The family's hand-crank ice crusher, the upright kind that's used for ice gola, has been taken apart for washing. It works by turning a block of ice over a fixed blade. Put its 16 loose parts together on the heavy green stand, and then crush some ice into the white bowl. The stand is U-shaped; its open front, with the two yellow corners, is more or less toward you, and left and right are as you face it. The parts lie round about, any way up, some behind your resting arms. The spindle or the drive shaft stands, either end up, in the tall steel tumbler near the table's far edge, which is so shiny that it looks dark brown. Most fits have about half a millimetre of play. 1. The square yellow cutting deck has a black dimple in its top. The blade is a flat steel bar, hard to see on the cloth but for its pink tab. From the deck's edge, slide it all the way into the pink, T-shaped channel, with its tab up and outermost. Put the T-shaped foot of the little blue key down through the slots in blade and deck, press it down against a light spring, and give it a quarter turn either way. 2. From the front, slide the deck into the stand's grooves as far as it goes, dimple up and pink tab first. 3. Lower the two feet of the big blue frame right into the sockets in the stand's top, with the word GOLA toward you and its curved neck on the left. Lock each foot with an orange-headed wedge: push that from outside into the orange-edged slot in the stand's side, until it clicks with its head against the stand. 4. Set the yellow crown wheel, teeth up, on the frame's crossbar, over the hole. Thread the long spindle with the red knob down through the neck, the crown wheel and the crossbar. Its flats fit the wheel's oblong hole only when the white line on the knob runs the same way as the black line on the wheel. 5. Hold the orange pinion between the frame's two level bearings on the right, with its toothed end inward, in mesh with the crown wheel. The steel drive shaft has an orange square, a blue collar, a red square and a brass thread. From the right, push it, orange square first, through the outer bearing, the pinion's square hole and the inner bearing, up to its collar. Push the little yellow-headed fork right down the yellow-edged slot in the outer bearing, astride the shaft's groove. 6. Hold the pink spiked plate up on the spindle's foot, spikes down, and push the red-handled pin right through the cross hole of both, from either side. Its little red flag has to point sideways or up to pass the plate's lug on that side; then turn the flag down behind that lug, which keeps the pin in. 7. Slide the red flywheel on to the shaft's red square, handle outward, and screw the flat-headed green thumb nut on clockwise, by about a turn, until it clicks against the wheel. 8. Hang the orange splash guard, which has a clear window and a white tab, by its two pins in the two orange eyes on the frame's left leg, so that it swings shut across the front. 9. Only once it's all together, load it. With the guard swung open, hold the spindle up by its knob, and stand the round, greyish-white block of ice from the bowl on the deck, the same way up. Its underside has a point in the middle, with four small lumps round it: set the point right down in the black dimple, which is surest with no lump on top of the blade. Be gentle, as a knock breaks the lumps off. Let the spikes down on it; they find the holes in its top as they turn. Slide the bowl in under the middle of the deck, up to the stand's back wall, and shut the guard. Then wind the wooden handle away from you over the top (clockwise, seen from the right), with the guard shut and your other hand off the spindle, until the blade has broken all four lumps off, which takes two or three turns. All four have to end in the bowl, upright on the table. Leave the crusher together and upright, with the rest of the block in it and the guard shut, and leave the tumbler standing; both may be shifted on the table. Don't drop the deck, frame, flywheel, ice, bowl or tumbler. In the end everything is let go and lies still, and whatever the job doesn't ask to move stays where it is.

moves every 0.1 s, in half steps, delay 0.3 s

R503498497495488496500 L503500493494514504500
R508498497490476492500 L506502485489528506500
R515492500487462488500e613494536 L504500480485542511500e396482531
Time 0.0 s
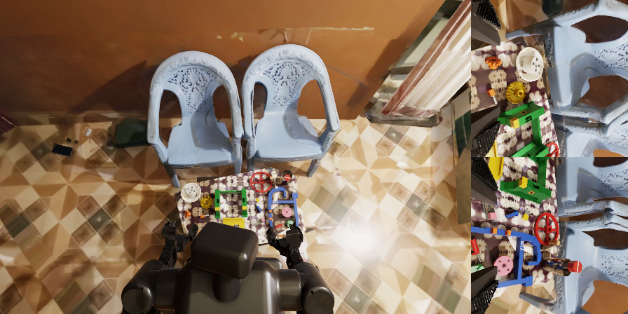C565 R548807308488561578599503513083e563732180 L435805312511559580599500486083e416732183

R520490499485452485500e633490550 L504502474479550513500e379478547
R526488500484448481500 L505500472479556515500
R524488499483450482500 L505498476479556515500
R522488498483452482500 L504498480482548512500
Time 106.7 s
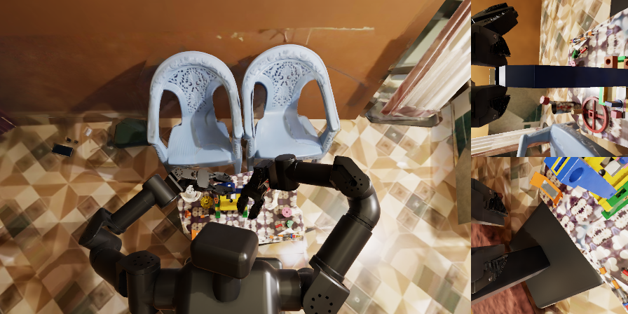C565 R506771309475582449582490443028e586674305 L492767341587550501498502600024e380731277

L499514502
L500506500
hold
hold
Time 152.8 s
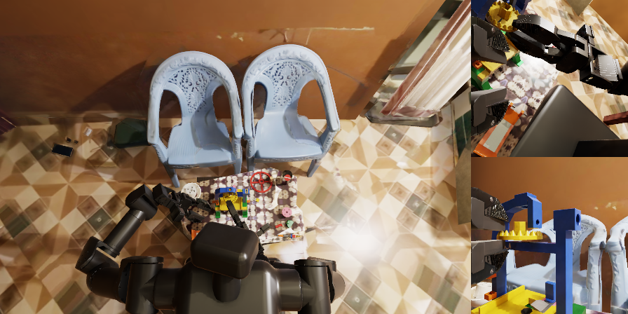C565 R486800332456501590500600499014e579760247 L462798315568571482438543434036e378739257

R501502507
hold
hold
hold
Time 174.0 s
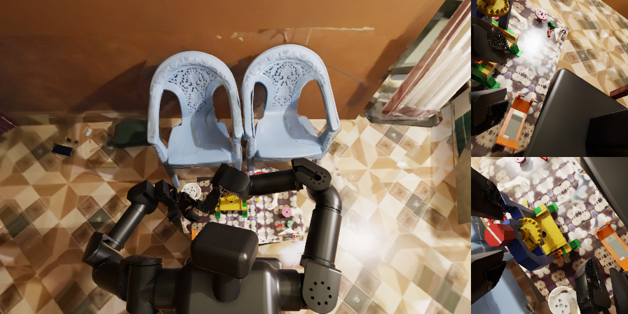C565 R488779341507599513413500550045e563693316 L457803315559576474422545455036e382741265

R499476497 L477536514526558511505
R503490499e503504499 L477536514526558511506
R503496499 L477536514526558511500
L479534515527558509505e488432562
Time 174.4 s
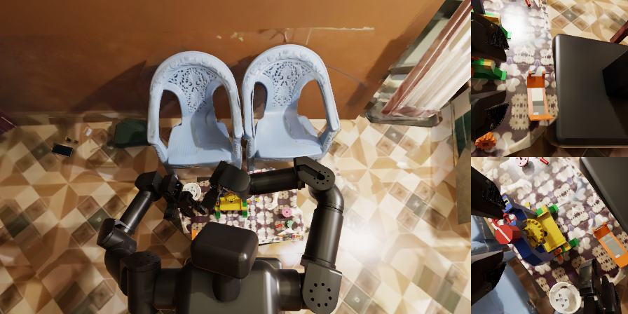C565 R487772340507599513413499550046e564689316 L451811317540586468409542499043e390741278

L459538520531564515500e473420554
L447544519534570518505e478438538
L446546521535574519500e483458521
L449544520534574518506e481466509
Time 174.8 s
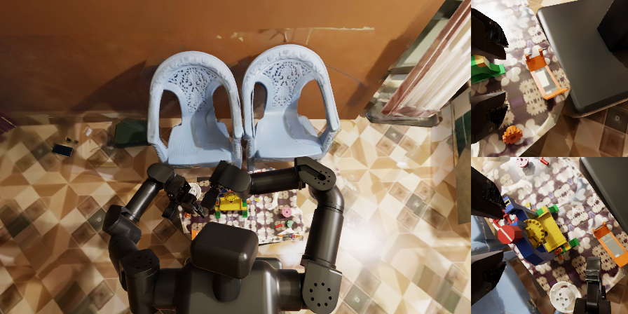C565 R487771340507599513413499550046e564690316 L448817318525592471414535536049e394736288

L456542517534574516505
L462538513531570515506
L465536505527562513500
L466536508527560513505e484462508
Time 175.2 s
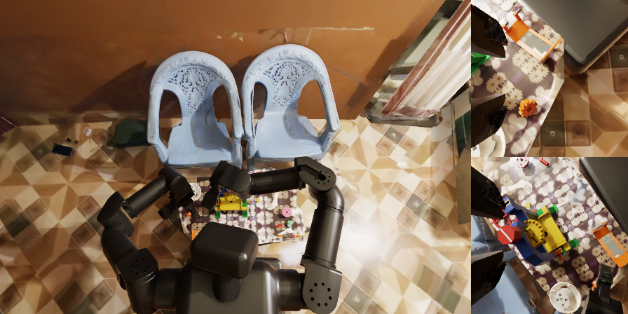C565 R488771340507599513413500550046e564690315 L439827323502599488441511580054e390728292

L466538503524560514500e487466510
L468532504521552513505
L471528503518544509500
L480520501512530507500
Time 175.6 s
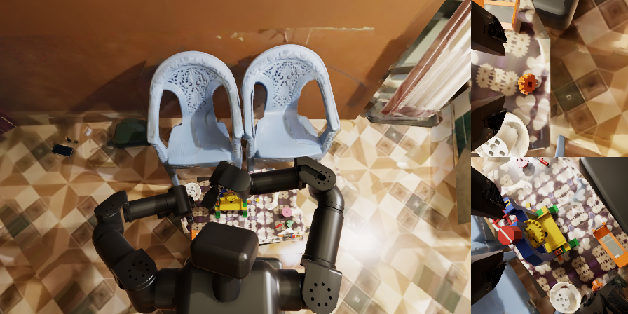C565 R488771340507599513413500550046e564690315 L434834325494600507475492597059e386723292

L486514498508520506500
L495506502506512502500
hold
hold
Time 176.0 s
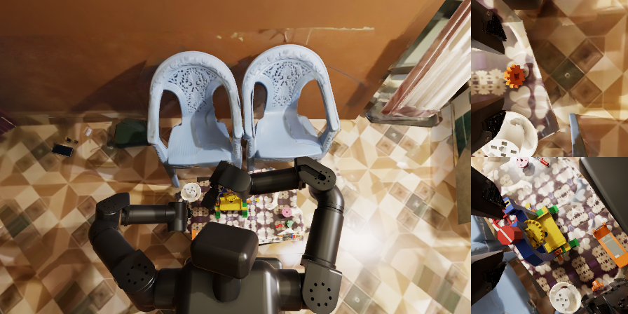C565 R488771340507599513413500550046e564690315 L429839326491598520503480598062e385720293

hold
hold
hold
hold
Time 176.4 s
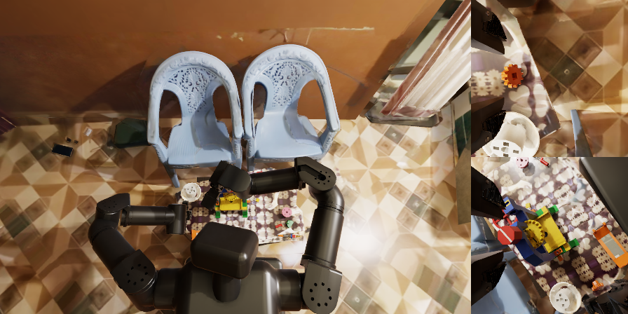C565 R488771340507599513413500550046e564690315 L428839326491597522506479597063e385720293

hold
L498514504
L500530506
L500544506
L505550504499502502500
L503538503
L506526502
L506516502
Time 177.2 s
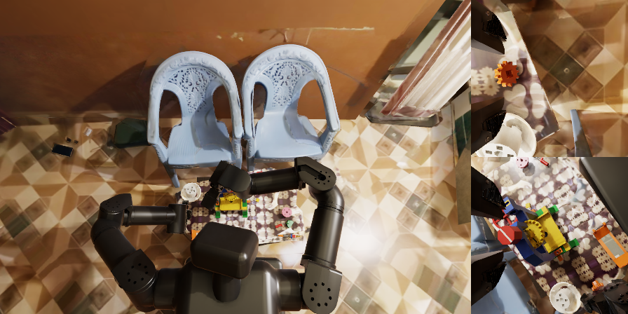C565 R488771340507599513413500550046e564690315 L427845328491597522506478597063e386722293

L506512500
L508508497498502499460
L507504499500502500460
L507502499500502500460
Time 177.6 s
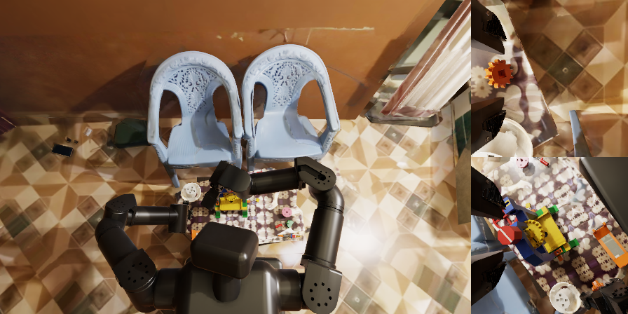C565 R488771340507599513413500550046e564690315 L427850329490597522506478597063e389724294

L506502500501502498460
L507502499501502498460
L505502498500500500460
L503502497
